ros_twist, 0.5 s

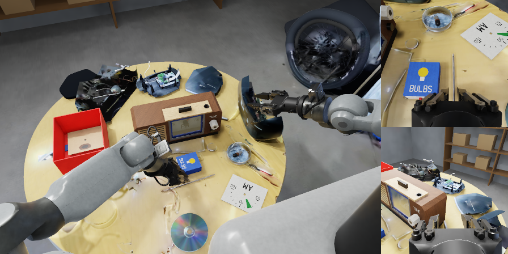R 549 -229 194, 76 47 -45, 56 -82 9, 46. L 416 60 35, 2 -53 -85, -100 -2 -1, 18. Camera -6 195 891, 58 -20 -79, -33 -94 0

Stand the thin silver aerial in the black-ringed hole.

right_twist: {linear: {x: 0.000, y: 0.000, z: 0.000}, angular: {x: 0.00, y: 0.00, z: 0.00}}
right_gripper: {position: 0.046}
left_twist: {linear: {x: 0.001, y: 0.001, z: -0.037}, angular: {x: 0.00, y: 0.00, z: 0.01}}
left_gripper: {position: 0.012}
